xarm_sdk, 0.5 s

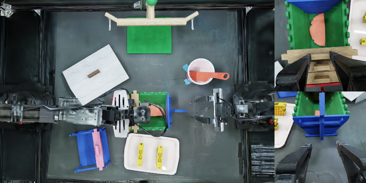R -12 -189 95, -1 90 -43, 100 1 0, 44. L -17 29 131, 1 -46 -89, -100 0 0, 33. Camera 5 0 900, 7 2 -100, -1 -100 -2
right.set_servo_cartesian([-12.0, -188.9, 94.5, -179.4, -64.3, 90.0])
right.set_gripper_position(587)
left.set_servo_cartesian([-16.8, 28.9, 131.0, -179.8, -27.5, -89.9])
left.set_gripper_position(448)

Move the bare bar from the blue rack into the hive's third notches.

right.set_servo_cartesian([-11.9, -189.0, 94.4, -179.4, -64.3, 90.0])
right.set_gripper_position(597)
left.set_servo_cartesian([-16.6, 32.2, 122.0, -179.9, -26.5, -89.4])
left.set_gripper_position(0)
